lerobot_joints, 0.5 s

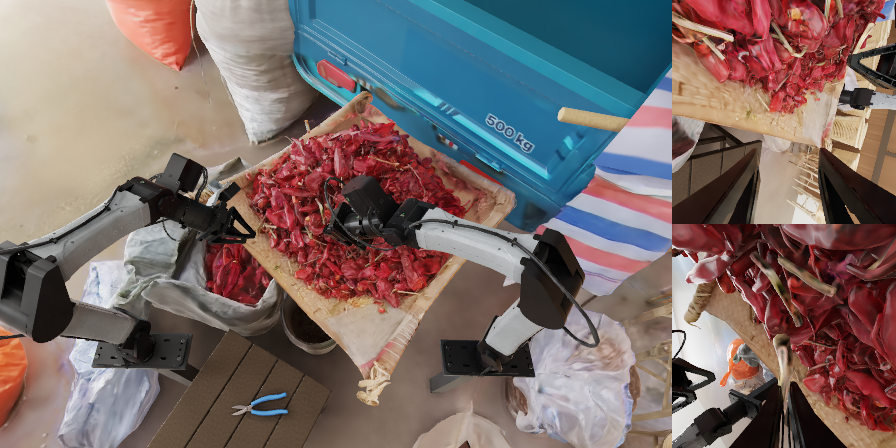R joints 55 94 71 -25 -7 76, 243 -22 640, 29 61 -74, -20 -71 -67, 7. L joints -24 80 57 -44 49 -24, 220 166 644, -7 -79 -61, -13 -60 79, 44. Camera -193 -25 1428, 50 -1 -87, 2 -100 3
{"right_j1.pos": 54.7, "right_j2.pos": 94.2, "right_j3.pos": 70.7, "right_j4.pos": -24.6, "right_j5.pos": -6.9, "right_j6.pos": 75.5, "right_grip.pos": 7, "left_j1.pos": -23.6, "left_j2.pos": 80.1, "left_j3.pos": 56.8, "left_j4.pos": -44.0, "left_j5.pos": 49.0, "left_j6.pos": -24.5, "left_grip.pos": 45}

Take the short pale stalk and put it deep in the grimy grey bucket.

{"right_j1.pos": 61.6, "right_j2.pos": 93.4, "right_j3.pos": 61.0, "right_j4.pos": -5.0, "right_j5.pos": -9.4, "right_j6.pos": 80.7, "right_grip.pos": 4, "left_j1.pos": -28.9, "left_j2.pos": 80.4, "left_j3.pos": 57.1, "left_j4.pos": -37.1, "left_j5.pos": 53.3, "left_j6.pos": -35.7, "left_grip.pos": 45}
